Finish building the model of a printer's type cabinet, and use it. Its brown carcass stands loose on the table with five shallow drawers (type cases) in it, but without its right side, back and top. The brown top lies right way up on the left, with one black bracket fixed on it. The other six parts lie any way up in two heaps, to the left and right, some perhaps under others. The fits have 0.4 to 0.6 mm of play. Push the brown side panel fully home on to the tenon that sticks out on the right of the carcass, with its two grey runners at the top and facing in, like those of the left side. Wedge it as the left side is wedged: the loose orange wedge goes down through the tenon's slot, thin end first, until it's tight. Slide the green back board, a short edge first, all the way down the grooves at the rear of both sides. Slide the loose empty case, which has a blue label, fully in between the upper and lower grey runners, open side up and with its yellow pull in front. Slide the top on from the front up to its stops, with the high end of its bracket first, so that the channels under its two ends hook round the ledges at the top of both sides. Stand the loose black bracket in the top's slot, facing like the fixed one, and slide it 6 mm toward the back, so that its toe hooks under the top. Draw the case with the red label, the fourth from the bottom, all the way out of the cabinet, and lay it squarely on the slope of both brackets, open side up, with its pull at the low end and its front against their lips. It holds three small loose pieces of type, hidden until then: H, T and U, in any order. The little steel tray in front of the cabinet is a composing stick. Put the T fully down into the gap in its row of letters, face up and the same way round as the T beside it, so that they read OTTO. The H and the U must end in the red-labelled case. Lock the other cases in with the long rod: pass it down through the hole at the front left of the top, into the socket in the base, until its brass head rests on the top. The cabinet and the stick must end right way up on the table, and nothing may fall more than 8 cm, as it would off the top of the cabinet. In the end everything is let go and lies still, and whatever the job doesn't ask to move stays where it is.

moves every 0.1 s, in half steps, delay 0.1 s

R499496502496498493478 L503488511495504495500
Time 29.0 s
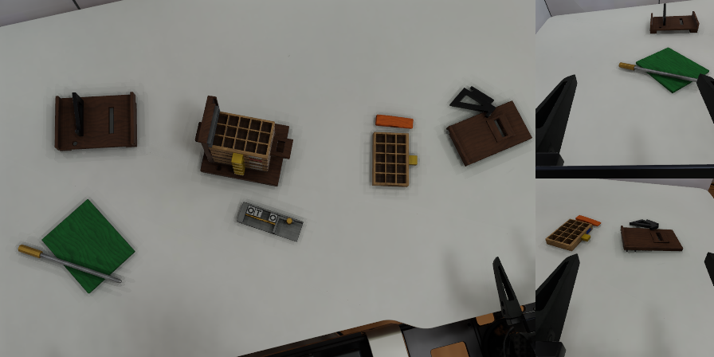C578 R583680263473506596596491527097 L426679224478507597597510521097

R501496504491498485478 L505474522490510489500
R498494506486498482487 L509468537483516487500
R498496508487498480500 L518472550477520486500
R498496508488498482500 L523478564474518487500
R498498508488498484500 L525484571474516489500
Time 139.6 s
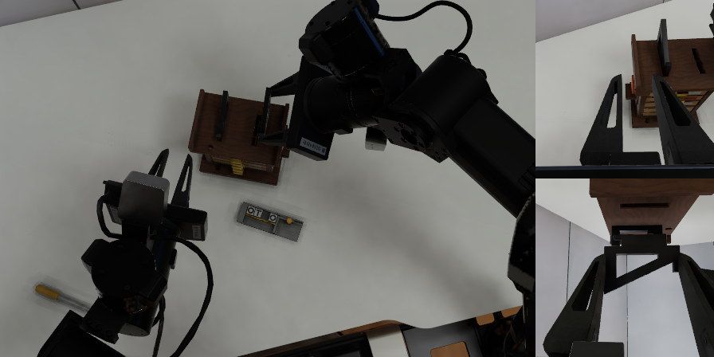C578 R498663300436576511482499402055 L473663288519532593598501479026

R485508494494502507490
R495512497
R498510499
R500512500
R500512500
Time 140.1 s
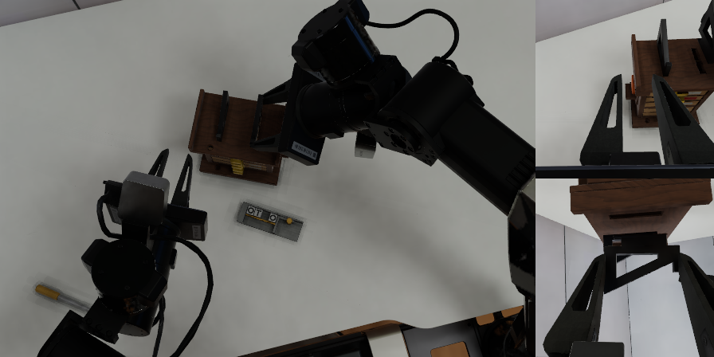C578 R495667299434575508481494402055 L473663288519532593598501479026

R500510500
hold
hold
hold
hold
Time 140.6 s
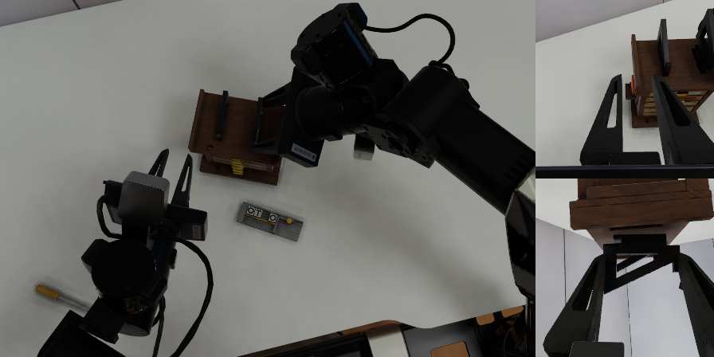C578 R495669299434575508481494402055 L473663288519532593598501479026

hold
hold
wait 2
R501504502
R503508505
R503512503
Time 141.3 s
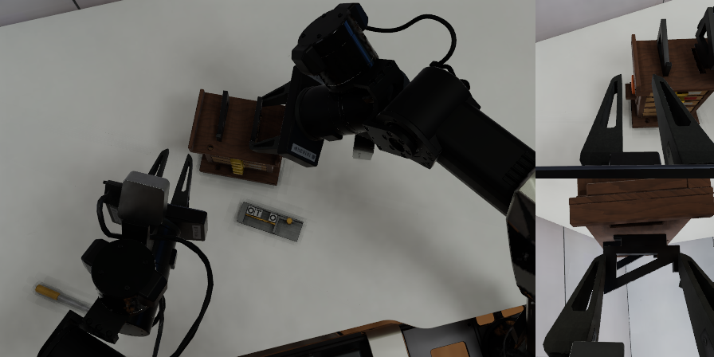C578 R495669299433574508482494402055 L473663288519532593598501479026

R502510501
R502508501
R502506501
R504504501
R506504502
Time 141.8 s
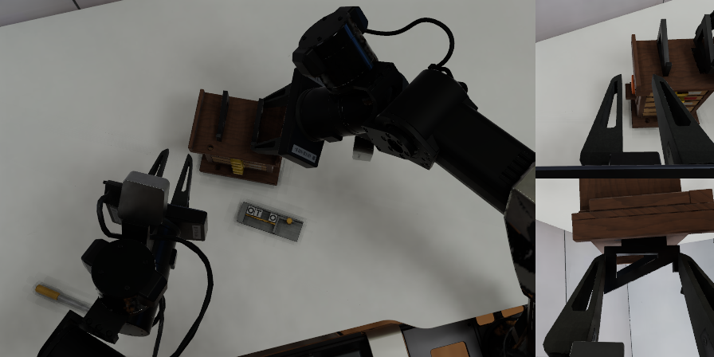C578 R495671299433574508481494402055 L473663288519532593598501479026

R508504502
R507506504
R501506504
R493508504
R495508503501500496490
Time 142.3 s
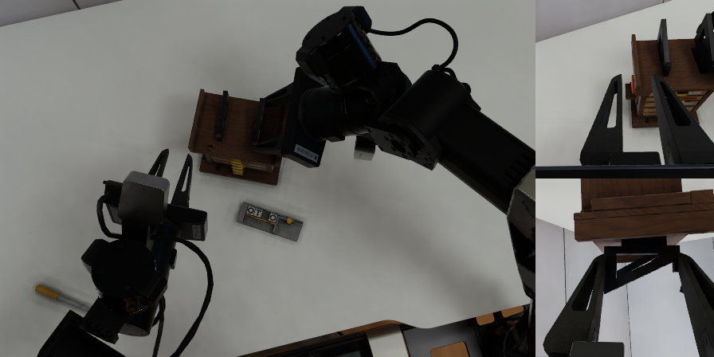C578 R496670299433573508482494402055 L473663288519532593598501479026

R499508502502500494490
R504508501503500495490
R507510504505498497490
R504510501505500497490
R501510498505502497490
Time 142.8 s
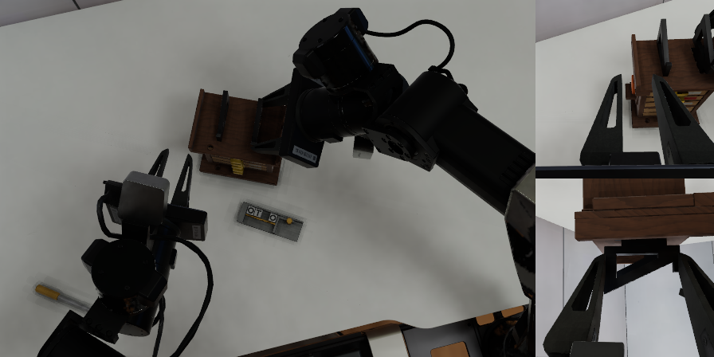C578 R495671299433574509483497401055 L473663288519532593598501479026

R501510498
R501512498
R500510500
R500510500
R500508500
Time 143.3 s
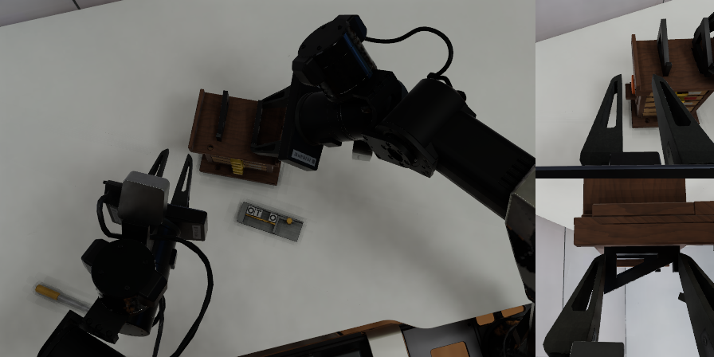C578 R495672299434574511483499402055 L473663288519532593598501479026

R500506500
hold
hold
R501504504501500498490
R502506509
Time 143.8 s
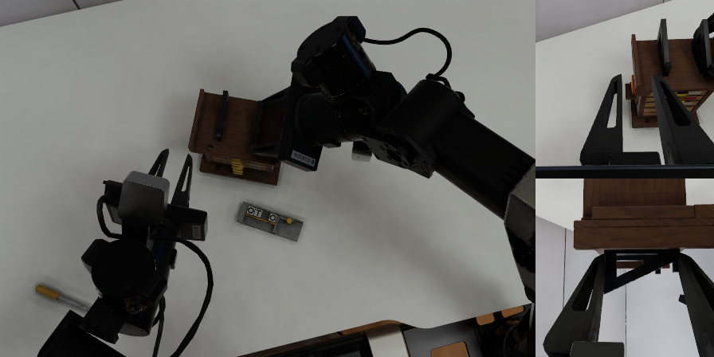C578 R495672299434574511482500402055 L473663288519532593598501479026

R501506511
R502504509
R502504509
R502502509
R502502509
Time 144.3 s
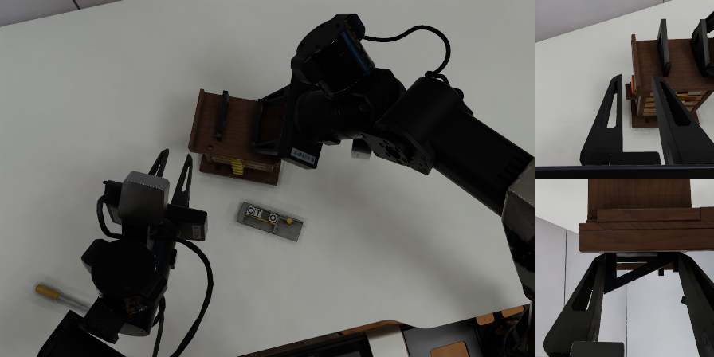C578 R495673300434574511482500402055 L473663288519532593598501479026

R502504509
R500504506
R501502504
R501502504
R501504504
R501504504
R501502504
R500500500
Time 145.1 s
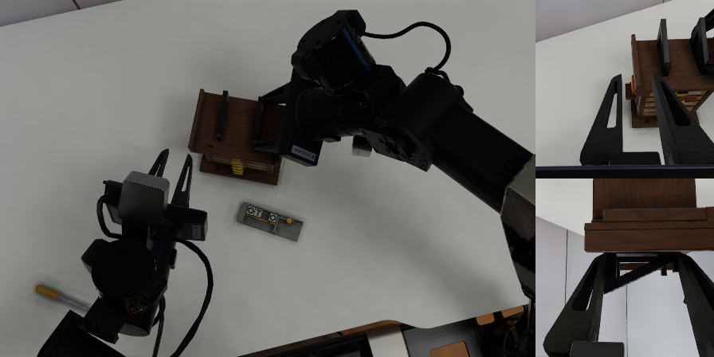C578 R496673301434575511483499402055 L473663288519532593598501479026

hold
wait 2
R501500498 L515512481490500499500
R499500496 L532524465481500501500
R499498496500500500521 L543540462481502501500
R499500498500498500522 L543546468485500500500
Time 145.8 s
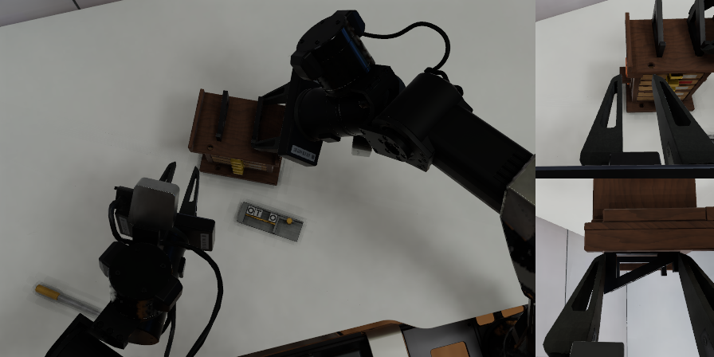C578 R496673301435575511483500402056 L475667285518539590598500480026

R499498498500498500519 L528542478489500501500
R509486496 L534554490486502505500
R520470495 L539562500486498505500
R517470498 L535552501488500505500
R517464496 L529548514493502504500
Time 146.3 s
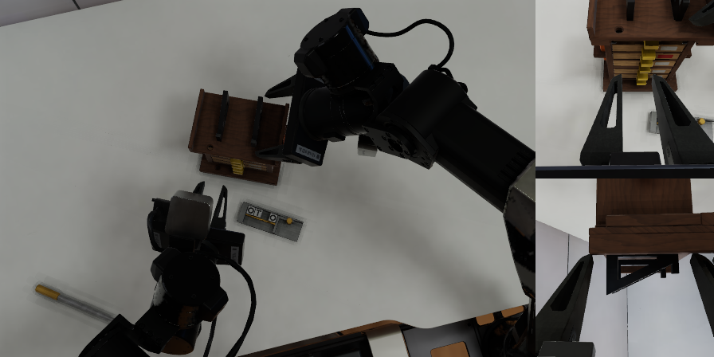C578 R498672301436576511482499402075 L483677281517547586598498482026

R522466493 L525544529
R528456489505488505500 L519534523
R526452486508480508500 L510526509
R519462490507484506500 L503510503
R511472488507488506500
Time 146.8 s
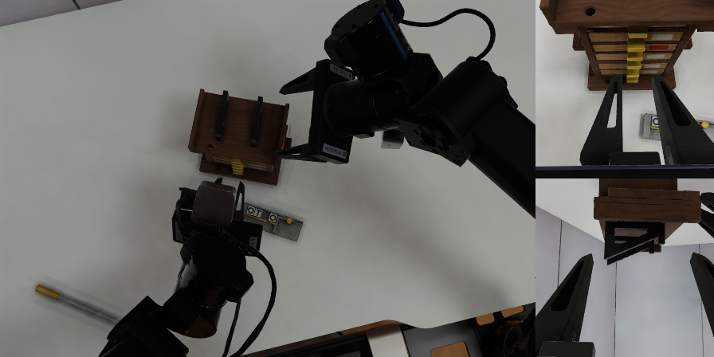C578 R503665299433574508491502400075 L487684284516550585598500481026

R506476483504488507500
R507478481504490507500
R508480484505492505500
R506484485503492505500
R505484487503492505500
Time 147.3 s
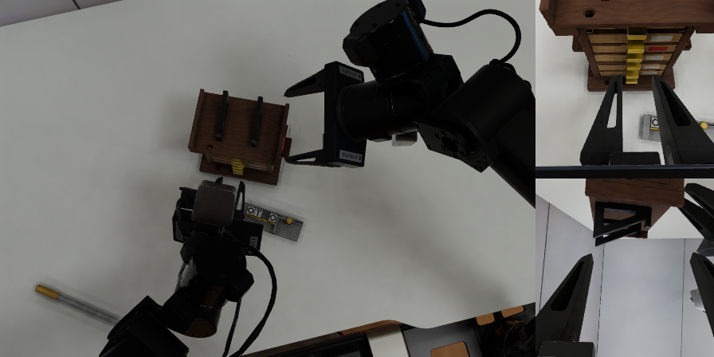C578 R505660296430571505499506400075 L487684284517550585598500481026

R505486487503492503500
R506486485501492502500
R505488489
R503490495
R501492496
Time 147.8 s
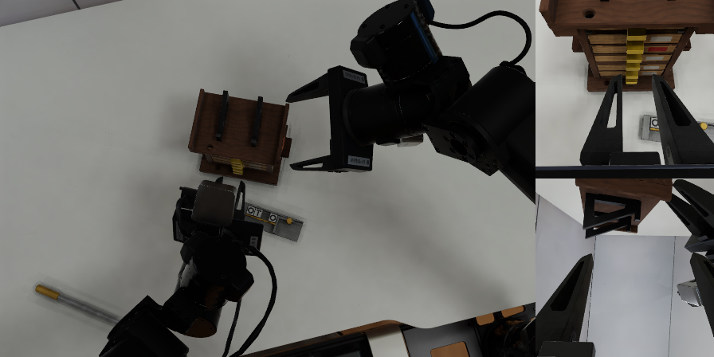C578 R506659294429571503504508400075 L487684284517550585598500481026

R501492496
R501492496
R501492496
R501494498
hold
hold
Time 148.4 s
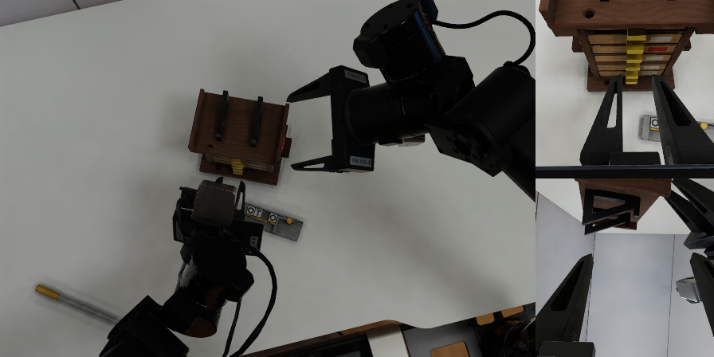C578 R506658294429570503504508400075 L487684284517550585598500481026

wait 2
L503508513
L504514524
L505520528
L503520521
L502518517
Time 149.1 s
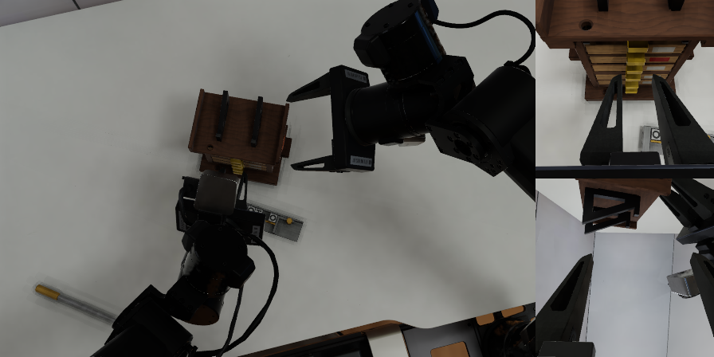C578 R506658294429570503504508400075 L488685288517549585598499481026

L502514515
L503512513
L503510513
L503510513
L503510513
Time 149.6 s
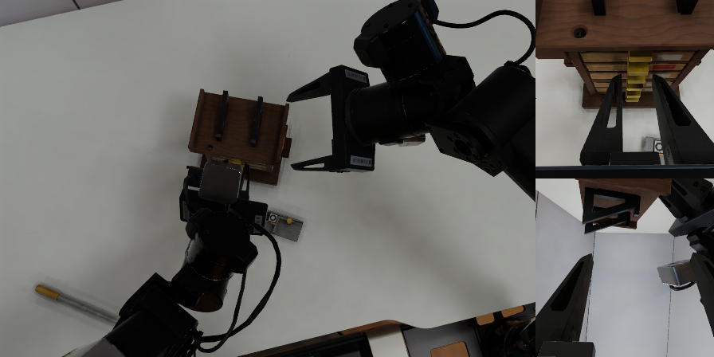C578 R506658294429570503504508400075 L489688291517550585598499481026

L502508509
L501504504
L499500502502500501474
L500500500502500501474
L501502498500500500486
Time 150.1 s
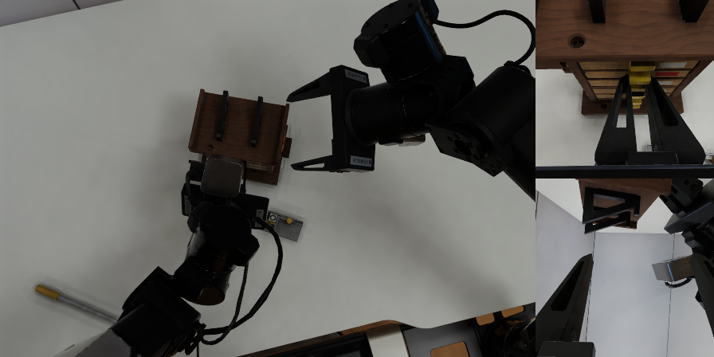C578 R506658294429570503504508400075 L489688293517549585598499481014

L501500498500500500487
L501500498500500500487
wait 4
L499500496499500502507
L499498489
L500498485
L498498483
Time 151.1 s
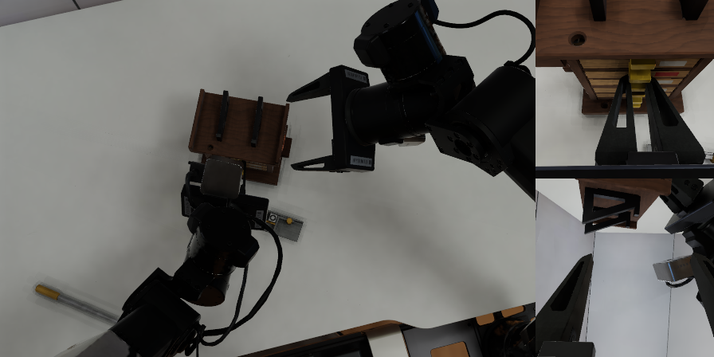C578 R506658294429570503504508400075 L489688293516549586598500481014

L498498483
L498498483
L498498485
L498498485
L498498485
